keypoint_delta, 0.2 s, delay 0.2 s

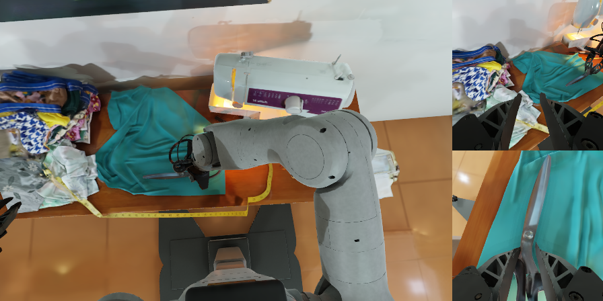R -122 887 146, -37 92 -10, -31 -2 95, 26. L -507 664 38, 36 58 73, 90 -1 -43, 29. Camera 929, 0 97 24, 100 0 0

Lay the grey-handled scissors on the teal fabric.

R501508502492500525508501476 L500500500496500502504500498
